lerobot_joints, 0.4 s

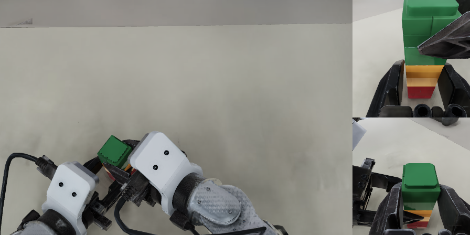R joints -26 -10 29 -32 14 55 18, 267 76 98, 47 80 -38, 86 -51 -1, 32. L joints 10 24 -6 -39 -14 33 -16, 267 83 60, 80 -51 -31, -53 -85 0, 32. Camera 84 -8 685, 38 2 -92, 6 -100 0
{"right_j1.pos": -25.5, "right_j2.pos": -10.4, "right_j3.pos": 28.7, "right_j4.pos": -31.6, "right_j5.pos": 14.0, "right_j6.pos": 55.3, "right_j7.pos": 17.6, "right_grip.pos": 39, "left_j1.pos": 9.6, "left_j2.pos": 24.2, "left_j3.pos": -6.4, "left_j4.pos": -38.8, "left_j5.pos": -14.5, "left_j6.pos": 33.3, "left_j7.pos": -16.3, "left_grip.pos": 39}

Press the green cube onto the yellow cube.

{"right_j1.pos": -28.9, "right_j2.pos": -7.3, "right_j3.pos": 27.1, "right_j4.pos": -33.6, "right_j5.pos": 13.9, "right_j6.pos": 51.0, "right_j7.pos": 17.0, "right_grip.pos": 19, "left_j1.pos": 11.0, "left_j2.pos": 24.8, "left_j3.pos": -7.3, "left_j4.pos": -36.5, "left_j5.pos": -14.4, "left_j6.pos": 35.4, "left_j7.pos": -16.0, "left_grip.pos": 19}
